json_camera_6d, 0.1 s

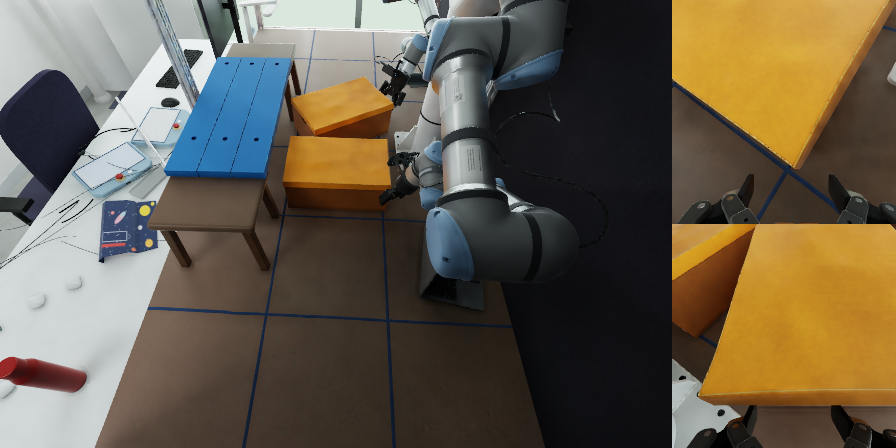R 231 -562 1491, -44 74 51, -47 -67 57, 87. L 203 -89 1158, -30 37 88, 85 -31 42, 88. Camera 1013, 1 -56 -83
{"right": {"position": [0.231, -0.562, 1.491], "rotation": [-0.762, -0.016, -0.647, -0.470, -0.673, 0.571], "gripper": 0.087}, "left": {"position": [0.203, -0.089, 1.158], "rotation": [-0.430, -0.876, 0.219, 0.852, -0.313, 0.420], "gripper": 0.088}}

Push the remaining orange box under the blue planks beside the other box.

{"right": {"position": [0.215, -0.546, 1.480], "rotation": [-0.777, -0.049, -0.628, -0.431, -0.685, 0.587], "gripper": 0.087}, "left": {"position": [0.223, -0.098, 1.166], "rotation": [-0.587, -0.805, 0.087, 0.716, -0.467, 0.519], "gripper": 0.088}}
